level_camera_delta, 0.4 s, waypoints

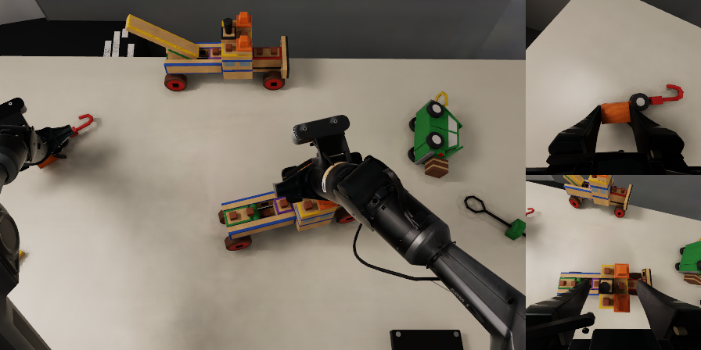R 92 669 322, -15 85 50, 97 3 25, 76. L -456 824 449, -27 88 40, 84 1 54, 45. Camera 865, 1 90 43, 100 -1 0

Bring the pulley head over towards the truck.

R502487497498500500501 L500500500500500500486
